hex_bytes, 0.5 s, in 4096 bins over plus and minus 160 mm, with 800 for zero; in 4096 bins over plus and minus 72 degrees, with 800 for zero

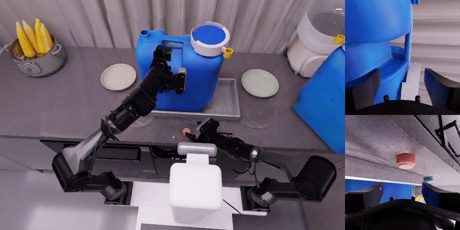R 88 783 402, -61 50 62, -71 -1 -70, 71. L -21 465 503, 31 19 93, 6 -98 18, 65. Camera 857, -1 85 52, 100 1 0

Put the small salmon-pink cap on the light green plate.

8F885C9CC7E080C7F52A68108018047FF8067FF3C4
